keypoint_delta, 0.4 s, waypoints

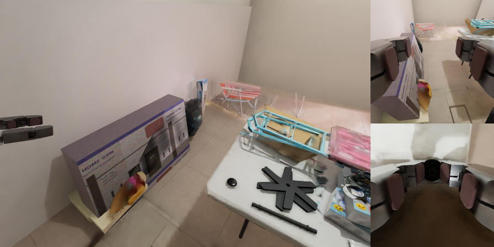R 946 655 15, -4 100 3, -65 0 -76, 38. L -517 377 543, 61 30 73, 76 1 -64, 101. Base. Camera 1364, 1 55 83, 100 -2 0

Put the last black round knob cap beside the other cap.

R500502500494499493506499507 L500500500496500503503500497
